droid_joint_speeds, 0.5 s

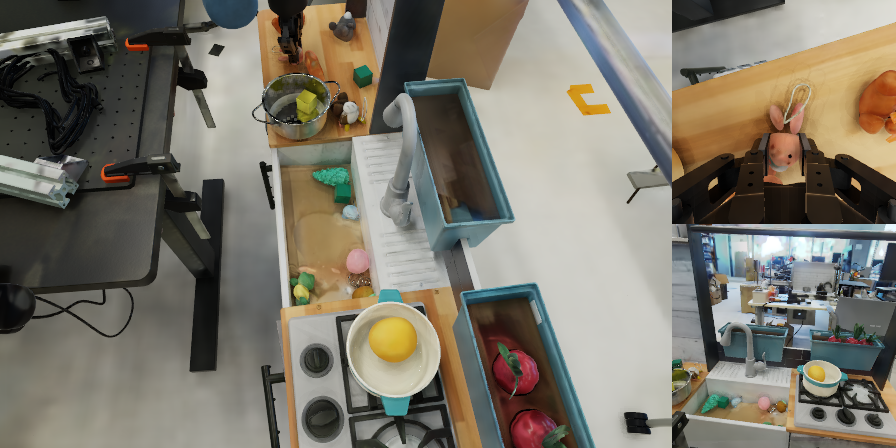R joints -167 -42 109 -160 -91 204, 538 254 29, 4 -1 -100, 19 98 0, 24. Camera 580 -488 669, 3 46 -89, 100 -5 1

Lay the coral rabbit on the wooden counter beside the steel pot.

[0.00, 0.00, 0.00, 0.00, 0.00, 0.00, 0.46]
